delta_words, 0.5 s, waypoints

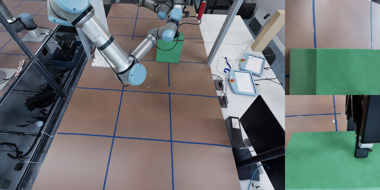R 229 722 1073, 5 89 46, 99 0 -12, 0. L 278 739 1172, -6 85 -53, -9 -53 -84, 80. Camera 995, 0 82 57, 100 0 0

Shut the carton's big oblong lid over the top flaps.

R left 1 down 1 away 2 tipaway 0 open 1 L near 1 tipaway 0 open 1
